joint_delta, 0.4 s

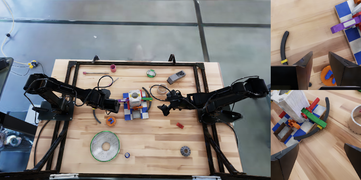R joints 4 68 23 -4 20 46, 37 -168 79, 30 63 -72, 69 -66 -29, 79. L joints -6 90 56 -50 -19 -79, 20 174 86, 30 -13 -95, -29 -96 4, 27. Camera -314 6 1024, 42 0 -91, 1 -100 1

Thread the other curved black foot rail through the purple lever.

R500500500500500500501 L568416415474599524501
